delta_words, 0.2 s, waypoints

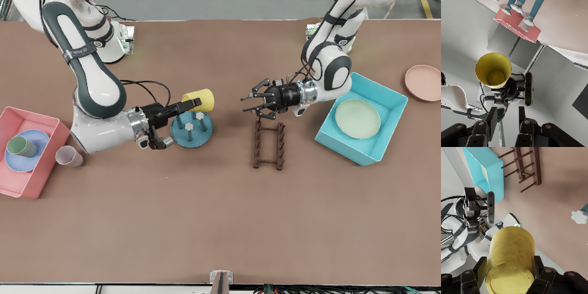R -100 740 421, 75 38 54, -58 77 26, 62. L 70 748 417, -96 -6 -26, 20 50 -84, 28. Camera 1032, -1 94 34, 100 2 0

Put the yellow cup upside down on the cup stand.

R left 24 down 13 away 15 tipnear 7 ccw 1 tipleft 14 close 40 L right 7 up 8 away 12 tipnear 1 cw 1
